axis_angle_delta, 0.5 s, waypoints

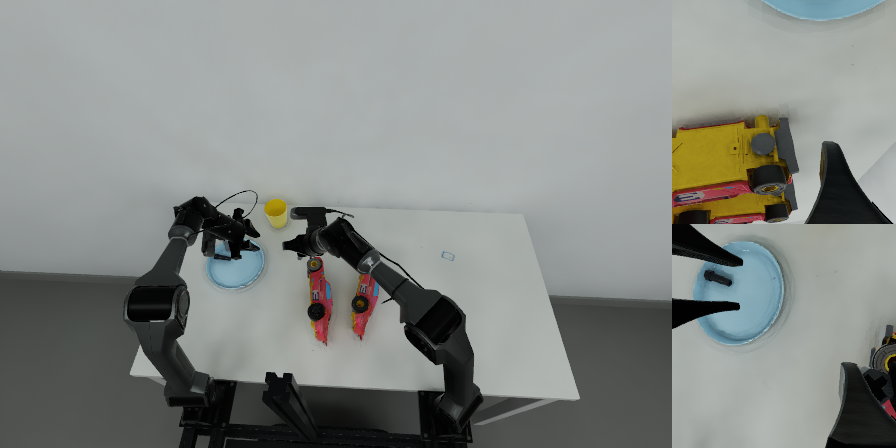R 348 74 218, 36 39 -84, 28 -91 -30, 19. L 392 225 164, 19 -44 -87, 98 12 15, 35. Camera -134 -39 1023, 57 3 -82, 5 -100 -1

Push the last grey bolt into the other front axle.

right position: -1.6 -2.7 -2.1; rotation: -0.97 -0.23 0.01 16.2; gripper: 0.6
left position: 2.4 5.4 -4.8; rotation: 0.90 0.08 -0.43 21.1; gripper: 3.6
